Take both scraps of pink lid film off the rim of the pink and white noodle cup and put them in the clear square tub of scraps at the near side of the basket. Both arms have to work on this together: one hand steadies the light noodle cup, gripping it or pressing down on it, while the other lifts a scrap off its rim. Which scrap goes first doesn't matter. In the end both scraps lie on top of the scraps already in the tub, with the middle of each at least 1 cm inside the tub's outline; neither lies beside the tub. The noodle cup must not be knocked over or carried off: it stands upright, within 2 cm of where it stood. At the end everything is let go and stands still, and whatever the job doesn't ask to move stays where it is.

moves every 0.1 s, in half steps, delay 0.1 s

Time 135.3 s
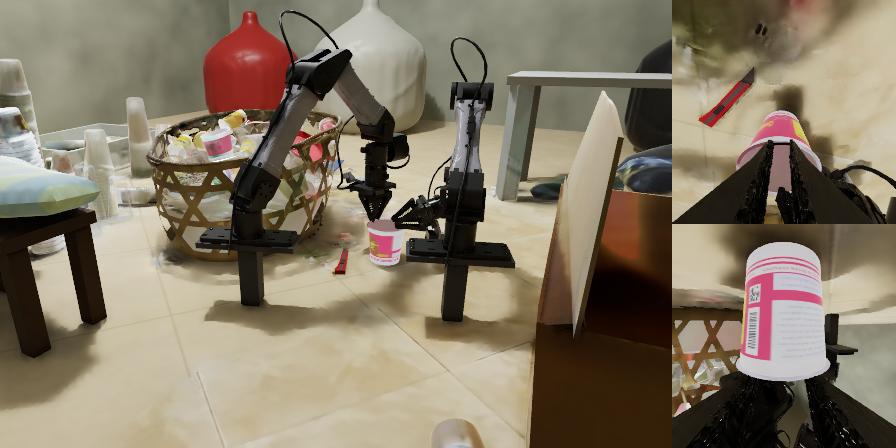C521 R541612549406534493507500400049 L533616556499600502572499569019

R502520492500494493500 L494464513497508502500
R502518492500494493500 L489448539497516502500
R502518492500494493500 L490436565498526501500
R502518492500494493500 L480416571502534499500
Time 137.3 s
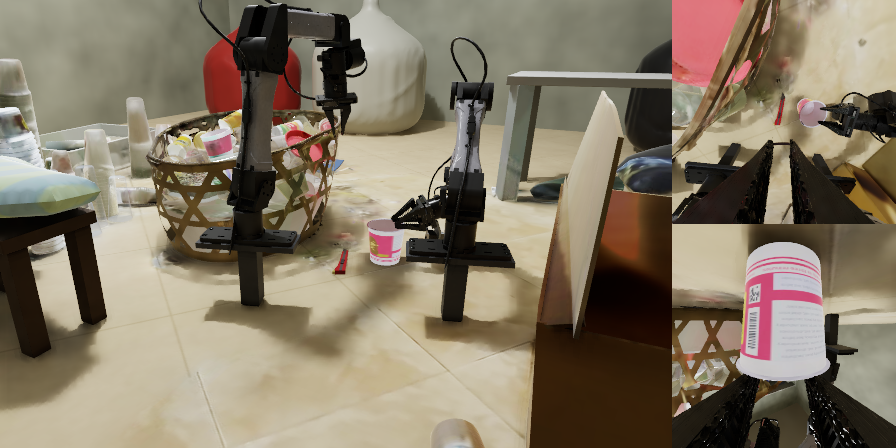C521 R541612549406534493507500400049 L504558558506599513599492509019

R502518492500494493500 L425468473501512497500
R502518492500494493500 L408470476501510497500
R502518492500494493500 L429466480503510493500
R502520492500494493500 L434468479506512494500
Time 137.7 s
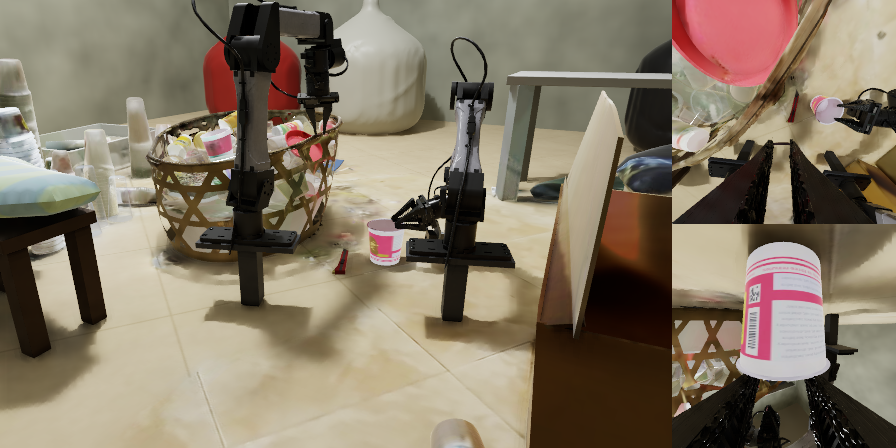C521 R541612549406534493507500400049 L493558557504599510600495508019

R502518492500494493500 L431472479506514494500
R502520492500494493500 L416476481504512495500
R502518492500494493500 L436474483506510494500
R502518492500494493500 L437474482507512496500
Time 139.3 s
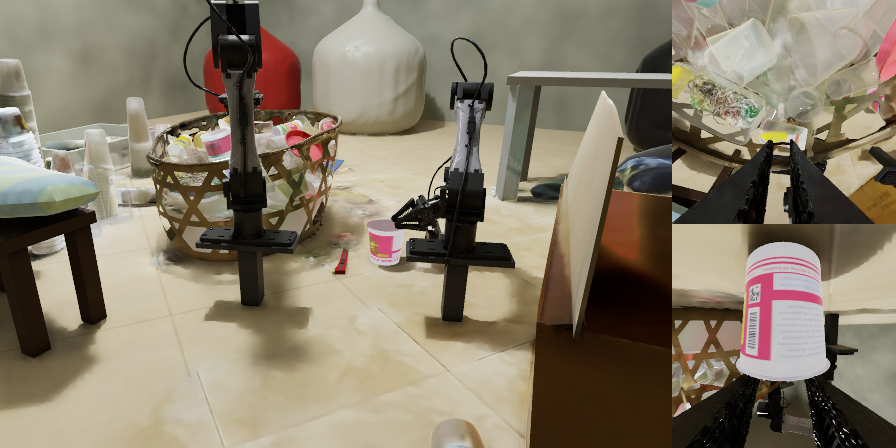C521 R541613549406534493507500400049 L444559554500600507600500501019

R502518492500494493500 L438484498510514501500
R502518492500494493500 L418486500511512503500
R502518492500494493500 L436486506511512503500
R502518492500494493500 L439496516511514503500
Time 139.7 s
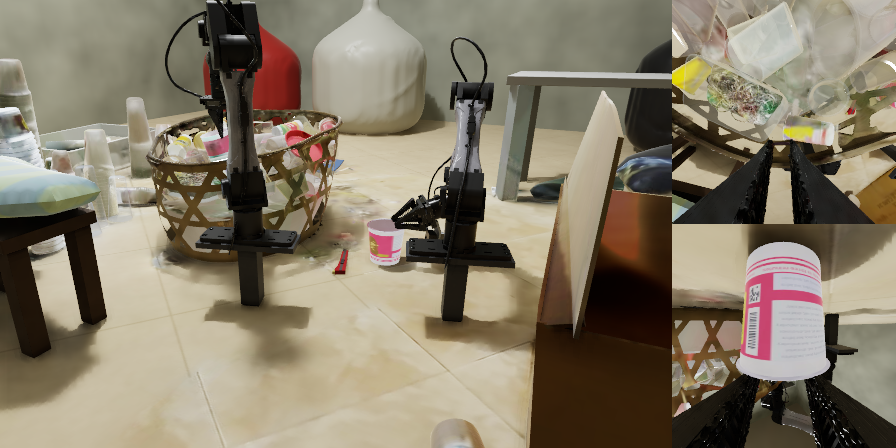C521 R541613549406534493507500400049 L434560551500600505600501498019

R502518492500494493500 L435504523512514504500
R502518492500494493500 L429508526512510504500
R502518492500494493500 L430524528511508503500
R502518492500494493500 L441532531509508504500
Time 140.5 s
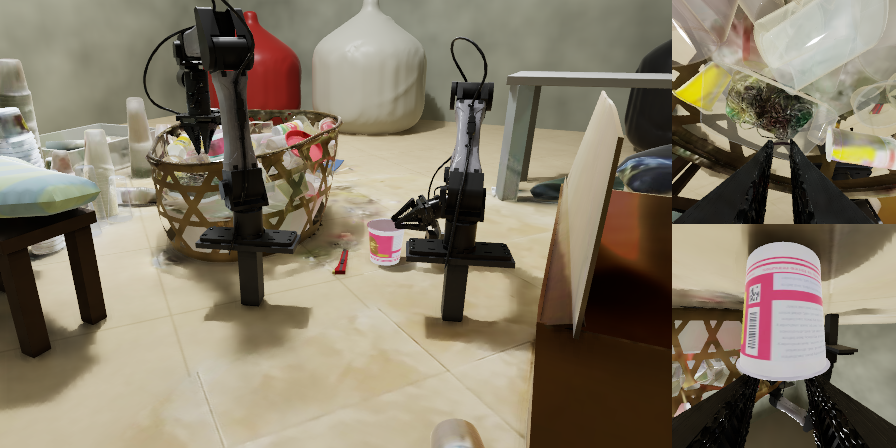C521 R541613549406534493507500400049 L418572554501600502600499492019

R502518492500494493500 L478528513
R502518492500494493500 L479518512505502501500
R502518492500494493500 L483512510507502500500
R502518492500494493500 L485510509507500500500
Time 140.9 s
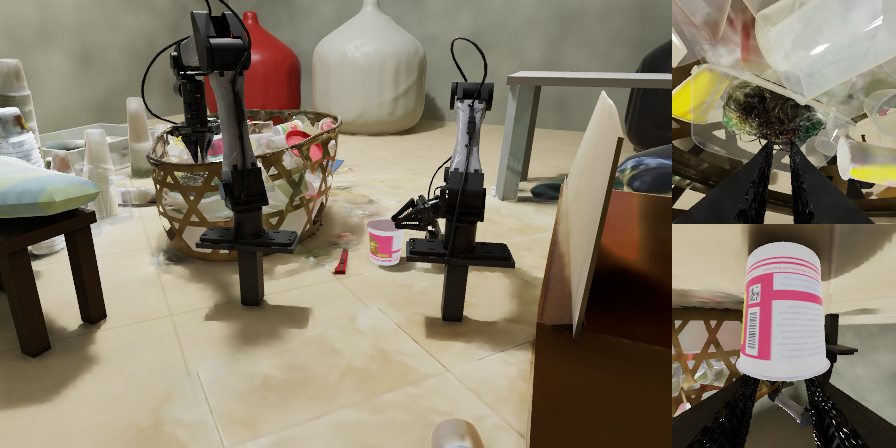C521 R541613549406534493507500400049 L416578555502600500600498492019

R502518492500494493500 L485510509
R502518492500494493500 L485510507504500500500
R502518492500494493500 L485510507
R502518492500494493500 L487506506
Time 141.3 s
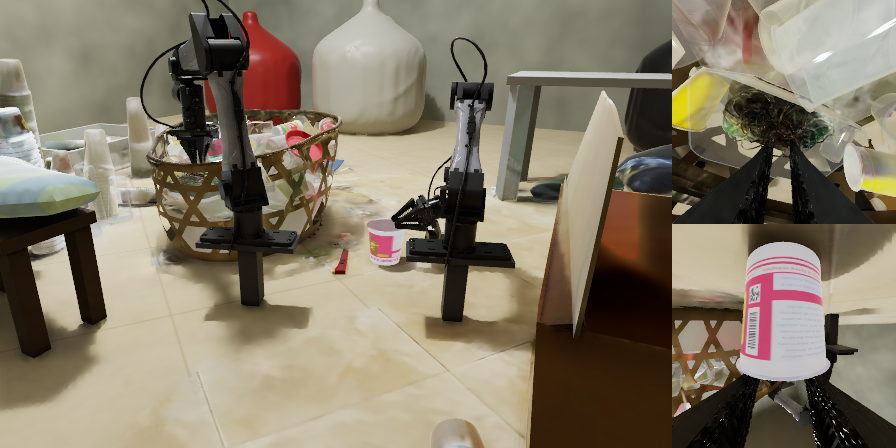C521 R541613549406534493507500400049 L414580556502600500600498492019

R502518492500494493500 L490500506
R502518492500494493500 L491496505
R502518492500494493500 L493494504
R502518492500494493500 L494494501
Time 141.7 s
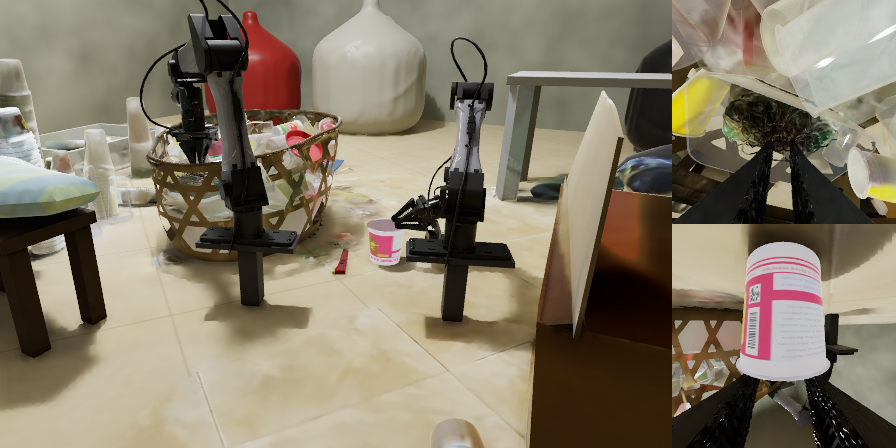C521 R541613549406534493507500400049 L414581556502600500600498492019

R502518492500494493500 L494494501
R502518492500494493500 L496494500
R502518492500494493500 L497492502
R502518492500494493500 L497492502
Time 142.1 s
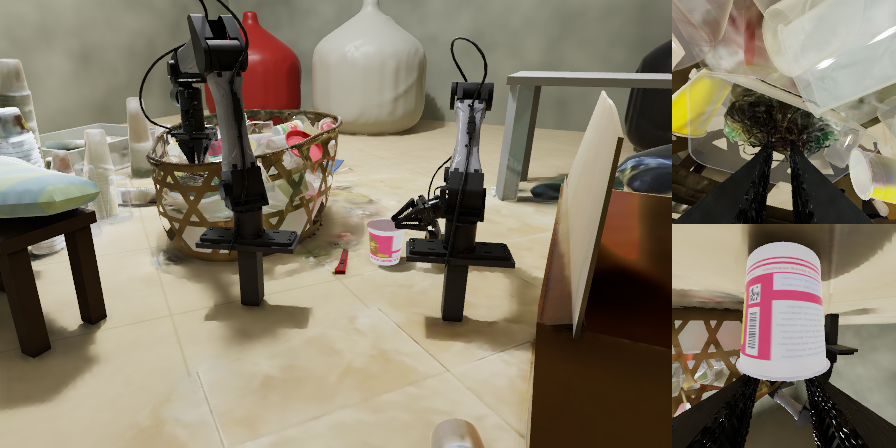C521 R541613549406534493507500400049 L413582556502600500600498492019

R502518492500494493500 L499492503
R502518492500494493500 L499492503
R502518492500494493500 L499492503
R502518492500494493500 L499492503
R502518492500494493500 L499492503
R502518492500494493500 L499492503
R502518492500494493500 L499492503
R502518492500494493500 L501492502
R502518492500494493500 L501492502
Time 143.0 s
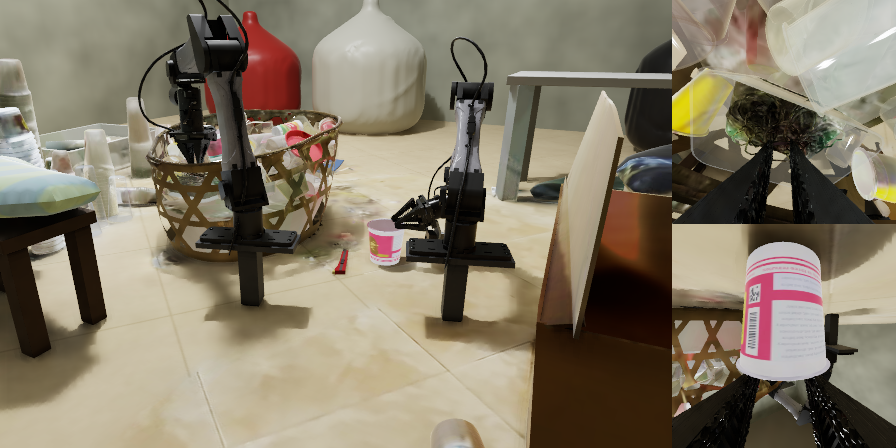C521 R541613549406534493507500400049 L413581556501600500600499492019

R502518492500494493500 L501492502
R502518492500494493500 L501492502
R502518492500494493500 L501492502
R502518492500494493500 L501492502
R502518492500494493500 L501492502
R502518492500494493500 L501494502
R502518492500494493500 L501494502
R502518492500494493500 L501494502
R502518492500494493500 L501494502
R502518492500494493500 L501494502
R502518492500494493500 L503494501502500499514
R502518492500494493500 L501494502502500499508
R502518492500494493500 L501490502502500499513
R502518492500494493500 L501486502502500499507
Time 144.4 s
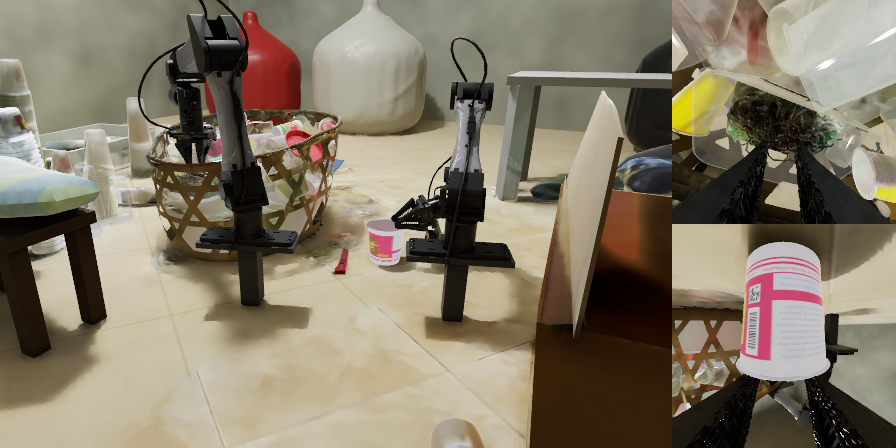C521 R541613549406534493507500400049 L412581556501600500600499492032

R502520492500494493500 L507476500503508501505
R502518492500494493500 L511466498504516502500
R502518492500494493500 L520448495507530503500
R502518492500494493500 L529434490507542503500
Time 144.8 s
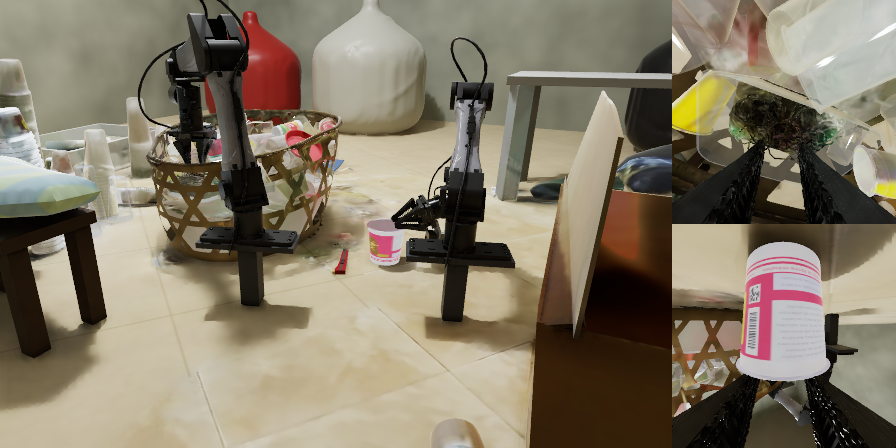C521 R541613549406534493507500400049 L412580556500600502599500488037

R502518492500494493500 L534426486505550504500
R502518492500494493500 L539424488504556502500
R502518492500494493500 L543426490505558504500
R502518492500494493500 L544430487505558504500
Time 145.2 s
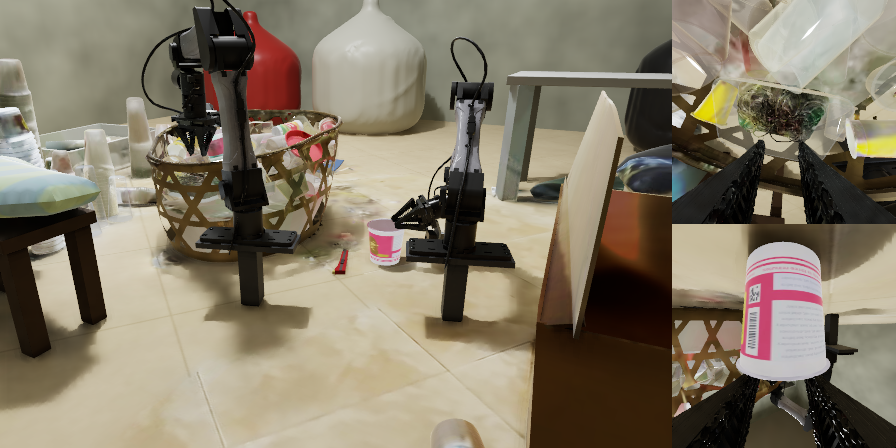C521 R541613549406534493507500400049 L415571554498600506594504467037

R502518492500494493500 L550436486504558502500
R502518492500494493500 L553440487504558502500
R502518492500494493500 L571450485502542499500
R502518492500494493500 L586456483500526496500
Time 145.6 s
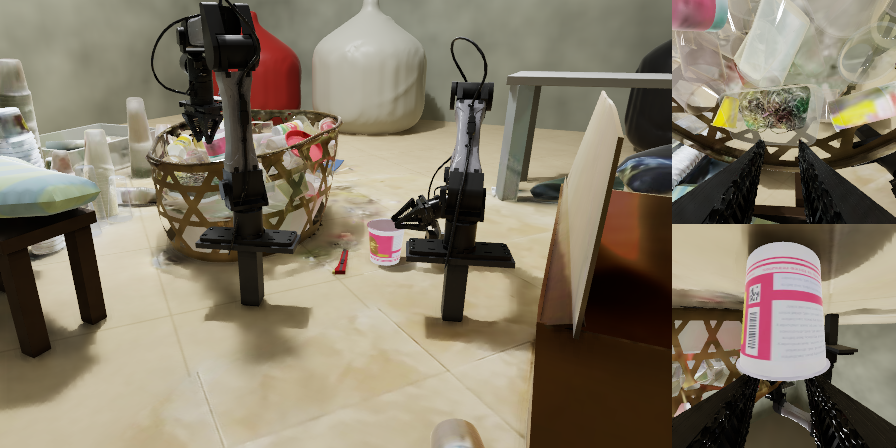C521 R541613549406534493507500400049 L420563552497599510582508443037

R502518492500494493500 L597460479500514493500
R502518492500494493500 L572474480498506492500
R502518492500494493500 L572486475497498490500
R502518492500494493500 L579496473494496490500
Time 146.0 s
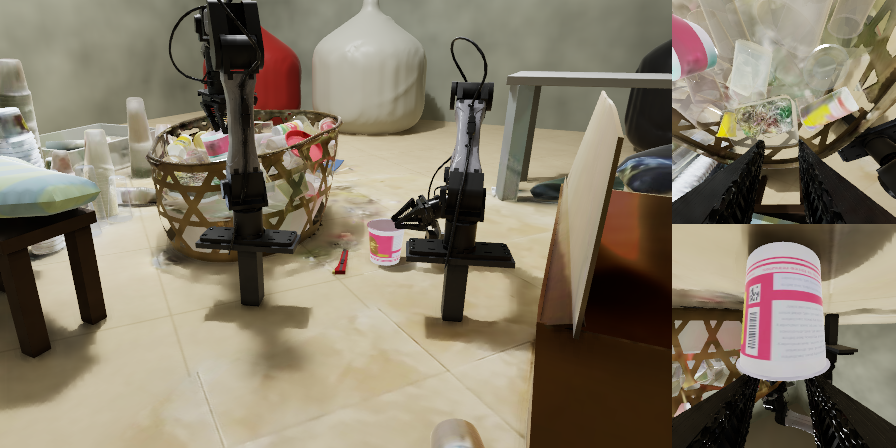C521 R541613549406534493507500400049 L432556551498599513575510435037

R502518492500494493500 L597500471493496488500
R502518492500494493500 L576498475494496490500
R502518492500494493500 L572498473494492490500
R502518492500494493500 L577500472494492490500
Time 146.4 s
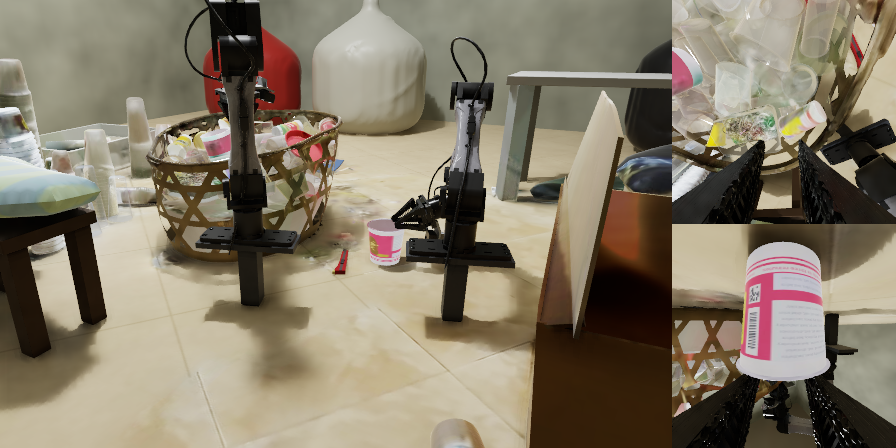C521 R541613549406534493507500400049 L443555549501599513573508433037

R502518492500494493500 L594500469492494491500
R502518492500494493500 L572500473493492492500
R502518492500494493500 L568498473493490492500
R502518492500494493500 L572500473493488492500
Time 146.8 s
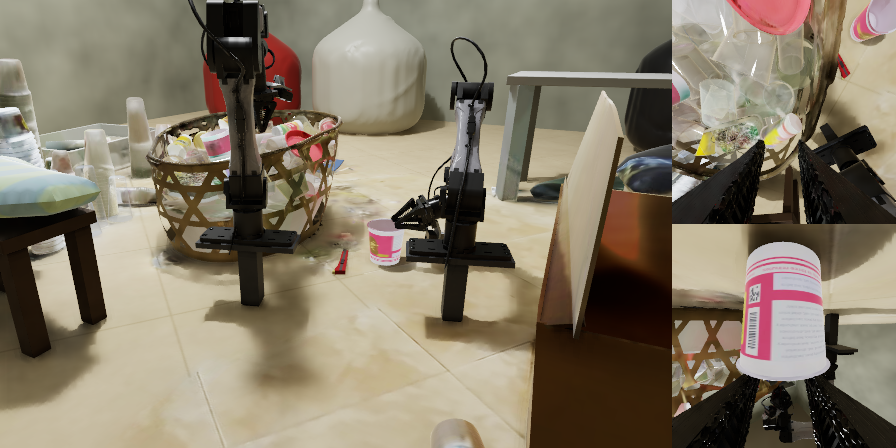C521 R541613549406534493507500400049 L455555547504599513573506432037

R502518492500494493500 L589500469492492491500
R502518492500494493500 L568500473493492492500
R502518492500494493500 L563500473493490492500
R502518492500494493500 L570500472493488492500
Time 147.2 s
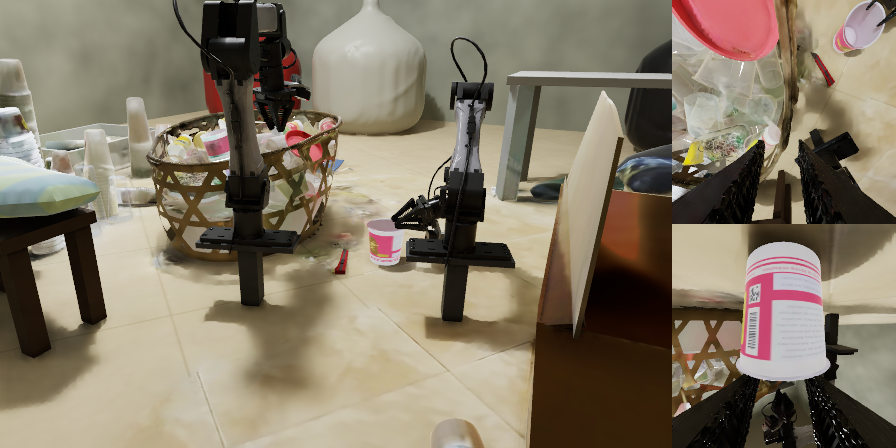C521 R541613549406534493507500400049 L466554545507599513572504431037

R502518492500494493500 L586500469493492492500
R502518492500494493500 L564500475494490494500
R502518492500494493500 L561500477494488494500
R502518492500494493500 L569500479496488493500
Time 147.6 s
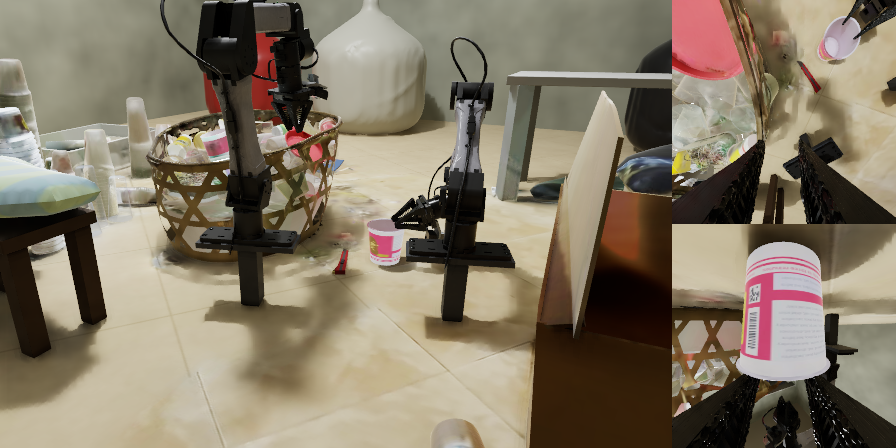C521 R541613549406534493507500400049 L478554542510599512572502431037

R502518492500494493500 L587500478496492493500
R502518492500494493500 L567500487497492495500
R502518492500494493500 L565510496497490495500
R502518492500494493500 L575518501499490494500
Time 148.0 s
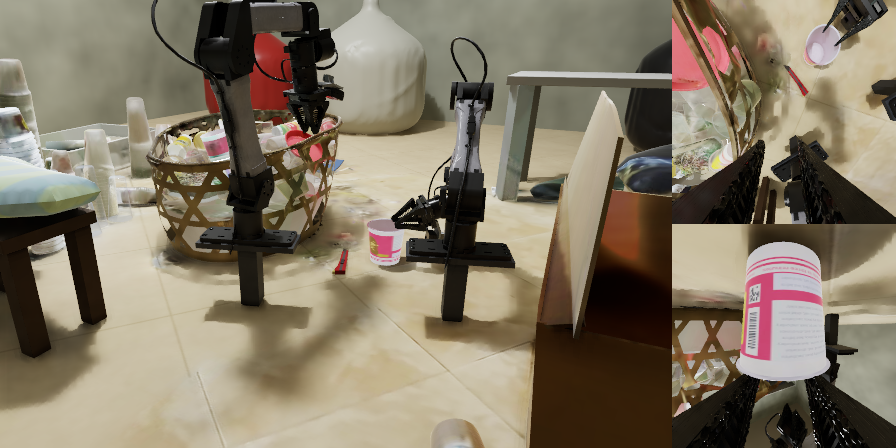C521 R541613549406534493507500400049 L488554537512599511572499431037

R502518492500494493500 L594526501500492493500
R502518492500494493500 L576522505500492493500
R502518492500494493500 L569536510498490497500
R502518492500494493500 L569552510497490502500
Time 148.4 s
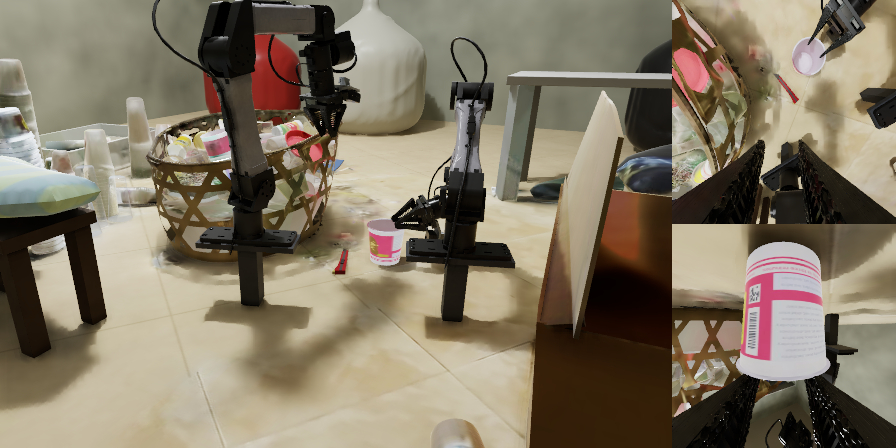C521 R541613549406534493507500400049 L499556536515598512572497431037

R502518492500494493500 L579566506495494503500
R502518492500494493500 L562554507498494504500
R502518492500494493500 L554558512499492503500
R502518492500494493500 L553566515499494503500
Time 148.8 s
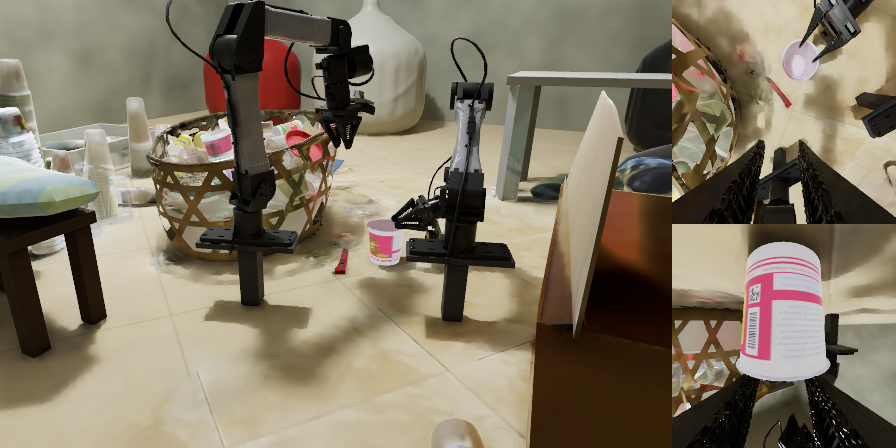C521 R541613549406534493507500400049 L508563534514599508572496431037

R502518492500494493500 L559584513497496507500
R502518492500494493500 L548570513497496507500
R502518492500494493500 L544570515500496504500
R502518492500494493500 L543572516502496503500
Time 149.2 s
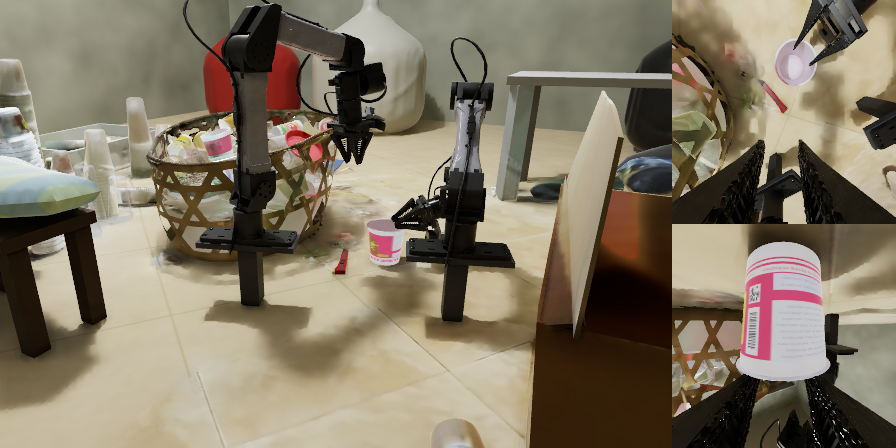C521 R541613549406534493507500400049 L515573535512599505572495431037

R502518492500494493500 L548590513501496506500
R502518492500494493500 L539576511500498507500
R502518492500494493500 L539576514501496506500
R502518492500494493500 L541576517503496505500
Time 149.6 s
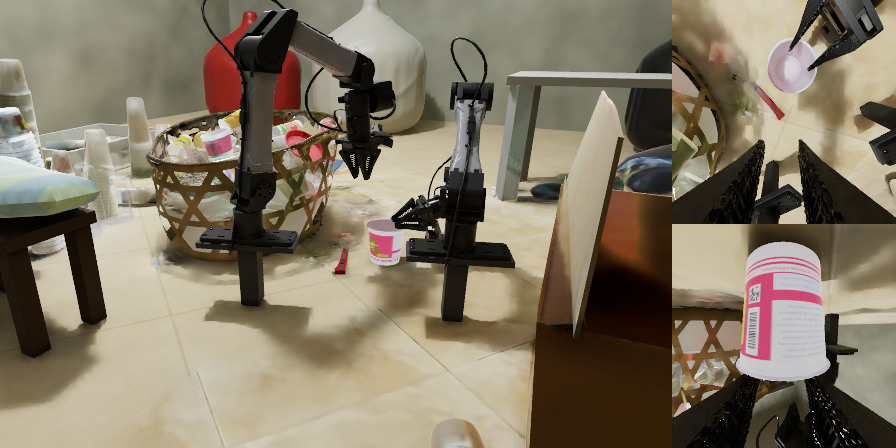C521 R541613549406534493507500400049 L519582535511599504572495431037

R502518492500494493500 L546592514502498508500
R502518492500494493500 L534580510501498509500
R502518492500494493500 L531578509501498509500
R502518492500494493500 L527570509503496505500
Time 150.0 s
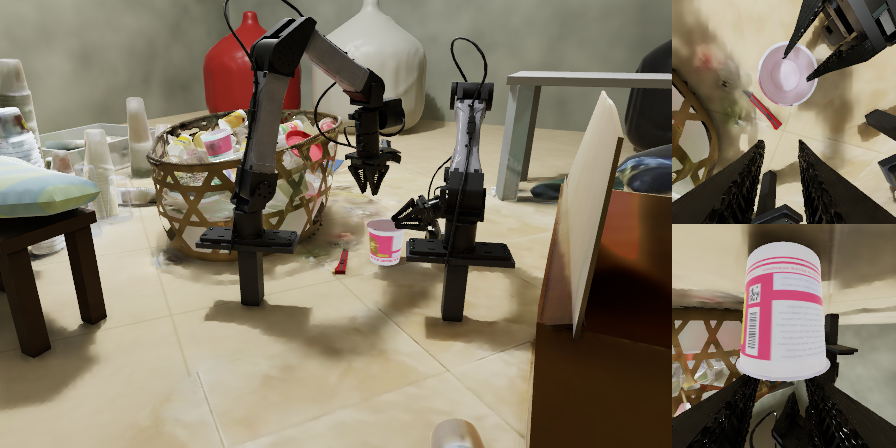C521 R541613549406534493507500400049 L524592536509600503572495431037

R502518492500494493500 L529574508501498506500
R502518492500494493500 L522564505501498506500
R502518492500494493500 L516558504501498506500
R502518492500494493500 L514552503503498505500
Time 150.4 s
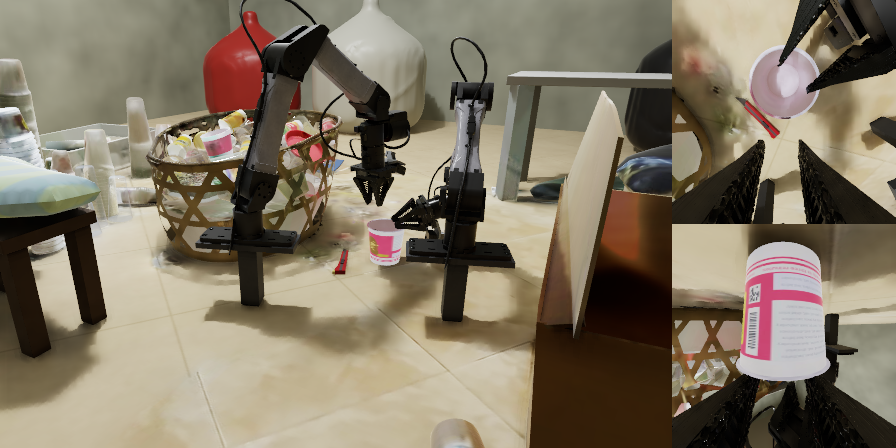C521 R541613549406534493507500400049 L528600538509600502572495431037

R502518492500494493500 L510552501503498505500
R502518492500494493500 L506552499502498508500
R502518492500494493500 L503548498501498509500
R502518492500494493500 L504544500502498508500
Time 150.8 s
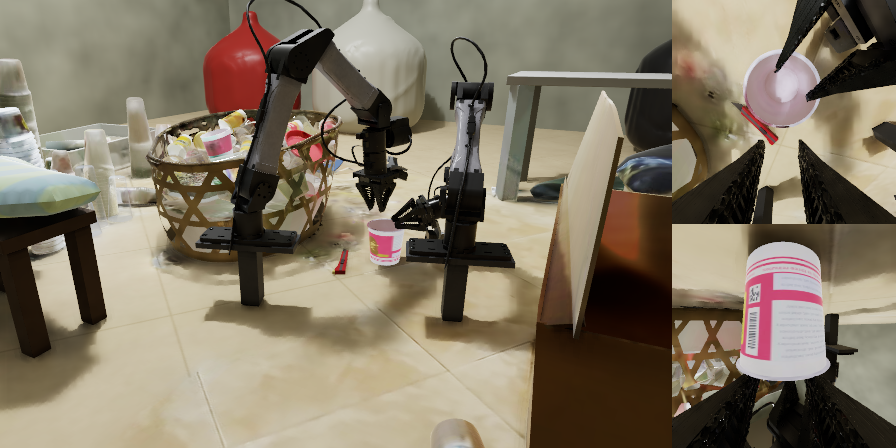C521 R541613549406534493507500400049 L529604538509600503572495431037

R502518492500494493500 L503544498502496508500
R502518492500494493500 L502546496502496508500
R502518492500494493500 L502544496501498509500
R502518492500494493500 L498540497501498509500
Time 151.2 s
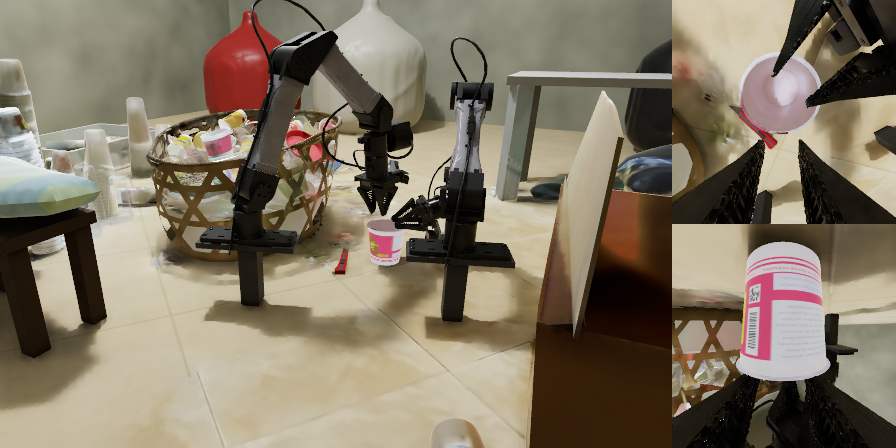C521 R541613549406534493507500400049 L530606538510599503572495431037

R502518492500494493500 L498532497500498507500
R502518492500494493500 L498528497500498507500
R502518492500494493500 L495528496501498509500
R502518492500494493500 L495528496501498509500
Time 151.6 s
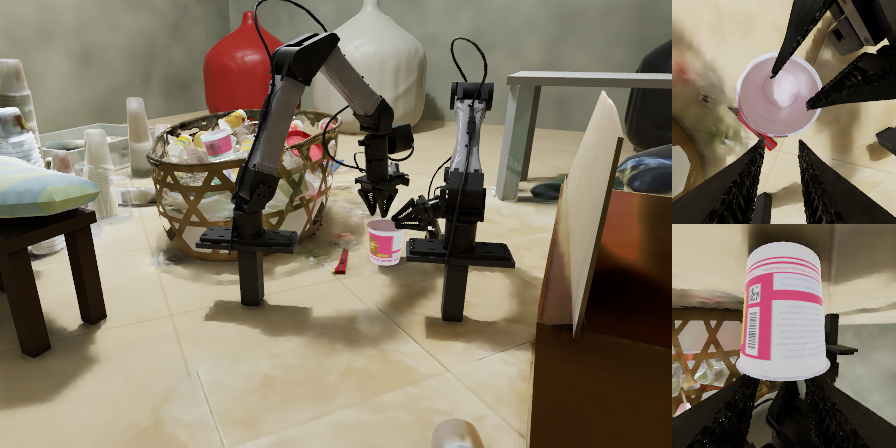C521 R541613549406534493507500400049 L531607538510599503572495431037

R502518492500494493500 L495528496501498509500
R502518492500494493500 L495528496501498509500
R502518492500494493500 L495528496501498509500
R502518492500494493500 L495524496500498507500
R502518492500494493500 L496514498
R502518492500494493500 L498504501
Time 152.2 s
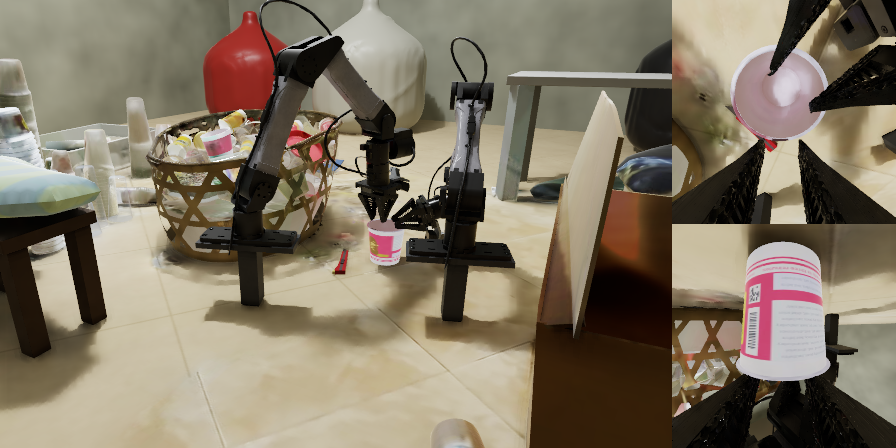C521 R541613549406534493507500400049 L530610538507600503572497431037

R502518492500494493500
R502518492500494493500
R502518492500494493500
R502518492500494493500 L499508498
R502518492500494493500 L498514497498500504500
R502518492500494493500 L497518495
R502518492500494493500 L496520493496500505500
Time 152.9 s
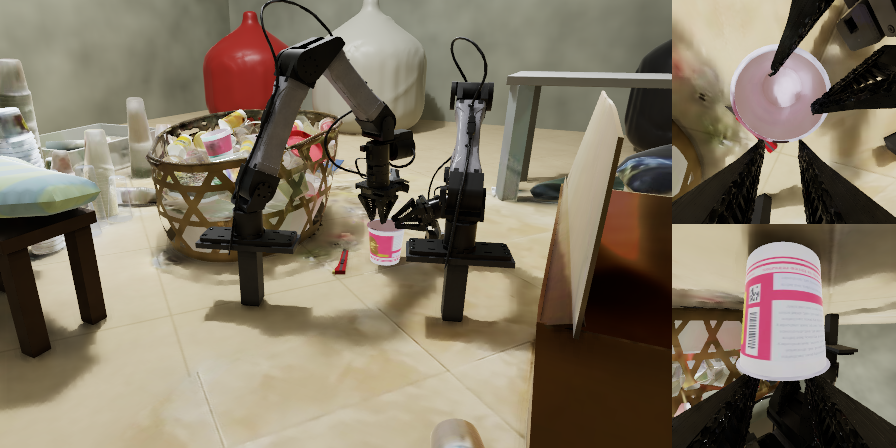C521 R541613549406534493507500400049 L530611538506600503573498431037

R502518492500494493500 L497514495
R502518492500494493500 L497512495498500504500
R502518492500494493500 L497512495
R502518492500494493500 L496514493498500504500
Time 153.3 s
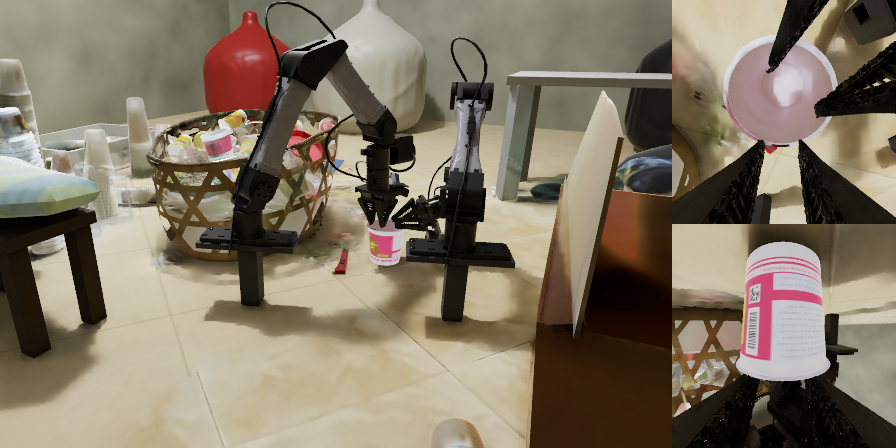C521 R541613549406534493507500400049 L530614537504600502573498432037

R502518492500494493500 L496512493498500504500
R502518492500494493500 L494512494498500504500
R502518492500494493500 L494514494496500505500
R502518492500494493500 L492514495496500505500
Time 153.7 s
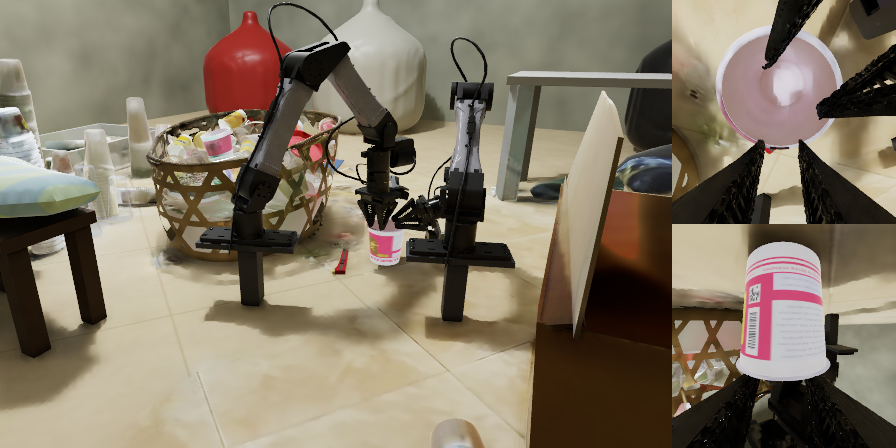C521 R541613549406534493507500400049 L529615537503600501573499432037

R502518492500494493500 L494510494
R502518492500494493500 L495508496
R502518492500494493500 L495508496
R502518492500494493500 L495508496
R502518492500494493500 L495508496
R502518492500494493500 L495508496
R502518492500494493500 L495508496
R502518492500494493500 L495508496
R502518492500494493500 L495508496
R502518492500494493500 L496502498
R502518492500494493500 L499496498498500501500
R502518492500494493500 L500488500
R502518492500494493500 L500480500
R502518492500494493500 L503470501500500500500
R502518492500494493500 L503460501
R502518492500494493500 L511454507505500492500
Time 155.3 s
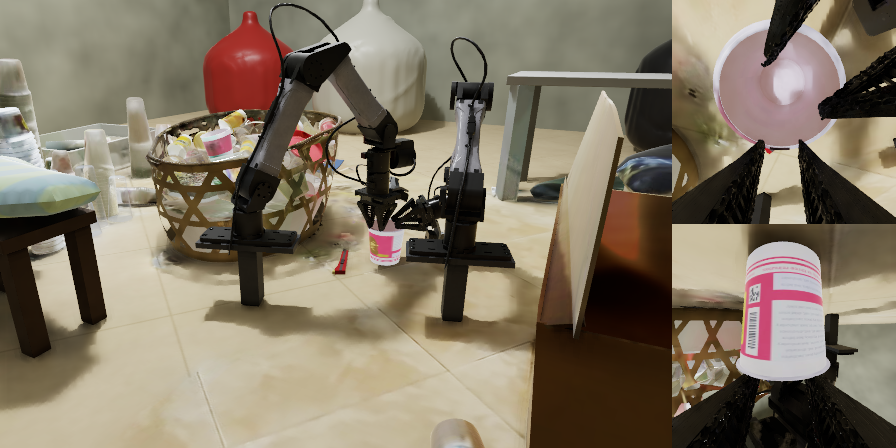C521 R541613549406534493507500400049 L529615536502600501573499432037

R502518492500494493500 L523448514510502485500
R502518492500494493500 L524448516511502484500
R502518492500494493500 L524450516510502485500
R502518492500494493500 L523452514511502487500
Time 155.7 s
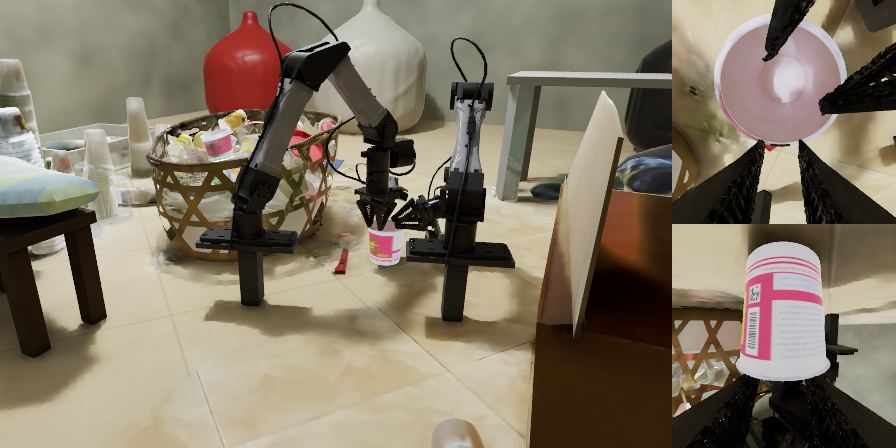C521 R541613549406534493507500400049 L529614536502600501573499432037

R502518492500494493500 L520456514509502488500
R502518492500494493500 L520456514509500488500
R502518492500494493500 L520456514509500488500
R502518492500494493500 L520456514509500488500
R502518492500494493500 L520456514509502488500
R502518492500494493500 L520456514509502488500
R502518492500494493500 L519460512507502489500
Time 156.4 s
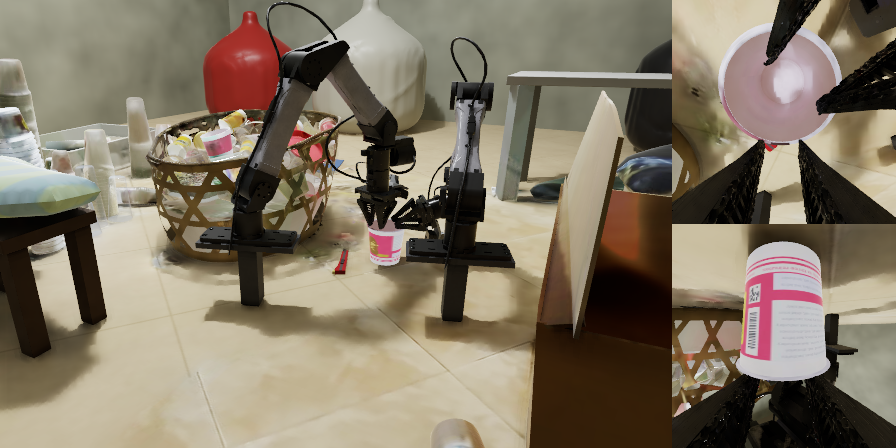C521 R541613549406534493507500400049 L529614537503600501573499432037

R502518492500494493500 L516468511506500491500
R502518492500494493500 L515470510506500491500
R502518492500494493500 L515470510506502491500
R502518492500494493500 L515470510506502491500
R502518492500494493500 L515470510506502491500
R502518492500494493500 L515470510506500491500
R502518492500494493500 L515470510506500491500
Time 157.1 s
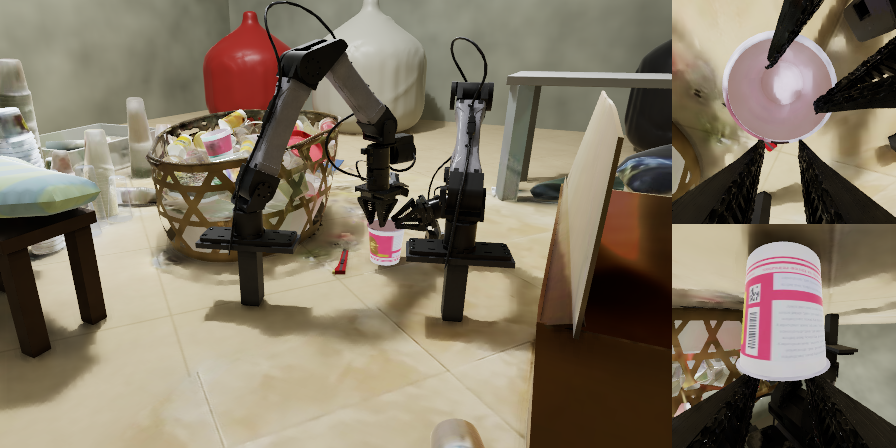C521 R541613549406534493507500400049 L529613537504600502573499432037

R502518492500494493500 L513472511506500491500
R502518492500494493500 L512478509505500492500
R502518492500494493500 L511480507503500493500
R502518492500494493500 L511480507503500493500
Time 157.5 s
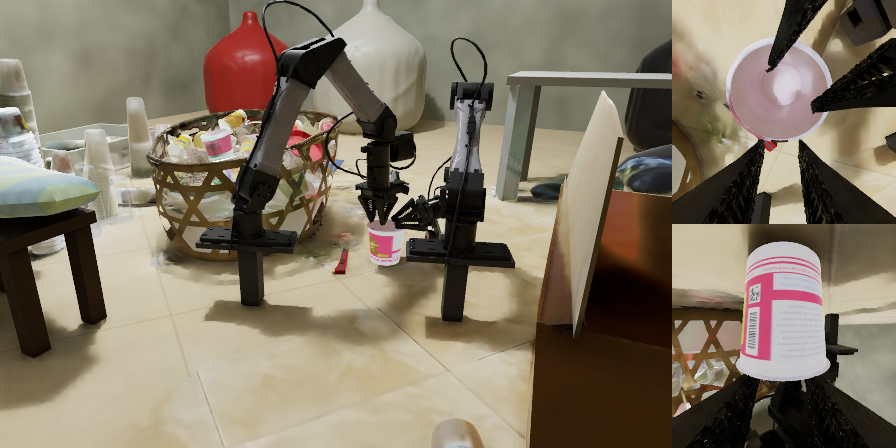C521 R541613549406534493507500400049 L530612537505600503573498432037

R502518492500494493500 L511480507503500493500
R502518492500494493500 L511480507503500493500
R502518492500494493500 L511480507503500493500
R502518492500494493500 L511480507504500495500
R502518492500494493500 L509484506
R502518492500494493500 L508490505
R502518492500494493500 L504494502
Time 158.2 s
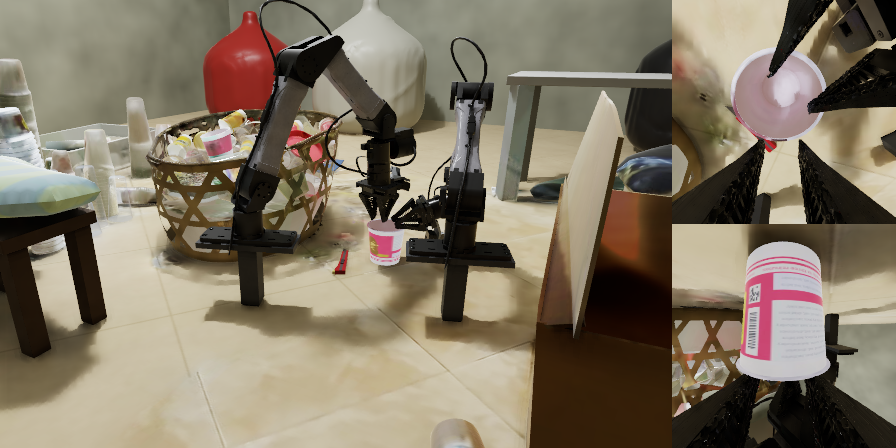C521 R541613549406534493507500400049 L531610538507600504573498432037

R502518492500494493500 L504496502
R502518492500494493500 L504496502
R502518492500494493500 L501502502
R502518492500494493500 L500508500498500501500
R502518492500494493500 L497514499498500504500
R502518492500494493500 L496520498496500505500
R502518492500494493500 L493524497495500508500
R502518492500494493500 L492528495495500508500
R502518492500494493500 L490532495494500509500
R502518492500494493500 L489536493494500509500
R502518492500494493500 L489538493493500511500
R502518492500494493500 L486542492493500511500
R502518492500494493500 L485544490491500512500
R502518492500494493500 L486542492493500511500
R502518492500494493500 L486542492493502511500
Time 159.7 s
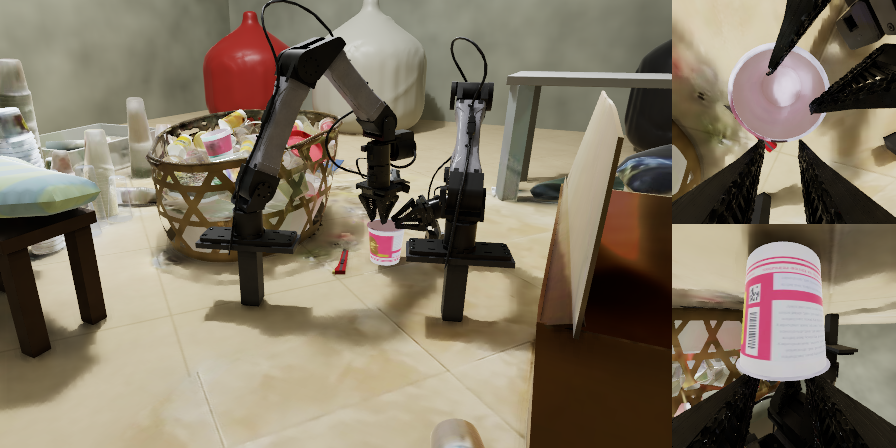C521 R541613549406534493507500400049 L530611537505600503573498432037

R502518492500494493500 L485542490493500511500
R502518492500494493500 L488538491493500511500
R502518492500494493500 L489536493494500509500
R502518492500494493500 L489534493494500509500
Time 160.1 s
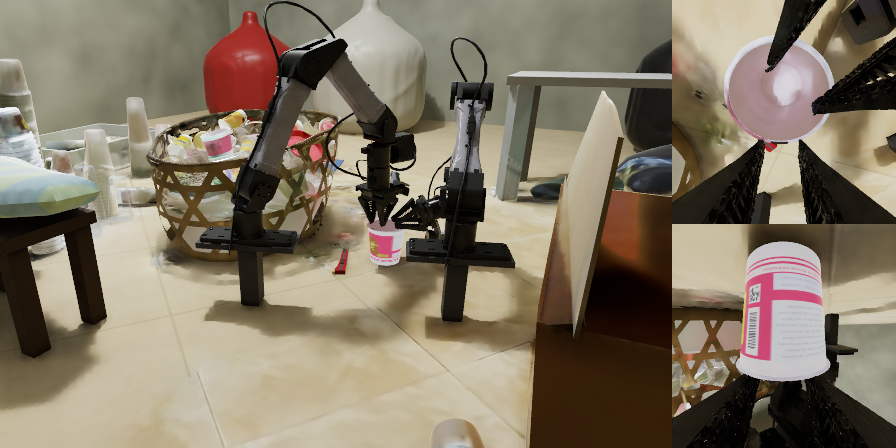C521 R541613549406534493507500400049 L530612537504600502573498432037

R502518492500494493500 L489532493494500509500
R502518492500494493500 L489532493494500509500
R502518492500494493500 L489532493494500509500
R502518492500494493500 L489532493494500509500
R502518492500494493500 L489532493494500509500
R502518492500494493500 L491526494495500508500
R502518492500494493500 L496514498
